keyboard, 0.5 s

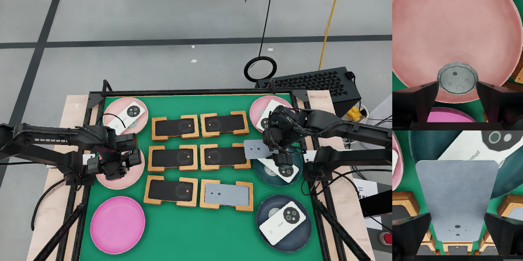R 251 886 340, -42 91 -1, 2 -1 -100, 73. L -306 927 272, 3 99 -17, 97 1 24, 53. Camera 989, -2 91 42, 100 2 0

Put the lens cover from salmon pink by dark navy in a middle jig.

R> x41 L> d42 r19 w10 i1 q9 x40
